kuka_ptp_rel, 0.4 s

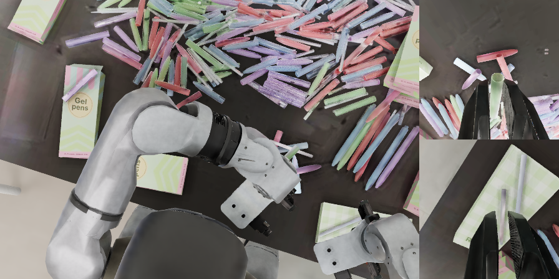R joints -82 -111 101 -36 -5 -8 56, 144 -242 75, -2 1 -100, 77 63 -1, 9. L joints -123 14 -105 -1 -3 -19 -56, 194 -71 98, 11 -5 -99, 44 90 0, 10. Camera 92 -3 951, 15 5 -99, 32 -95 0

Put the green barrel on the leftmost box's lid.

R: GRIP(8.4)
L: PTP_REL {A1 0.04, A2 0.19, A3 -0.04, A4 -0.48, A5 0.15, A6 0.38, A7 0.07}
L: GRIP(0.0)
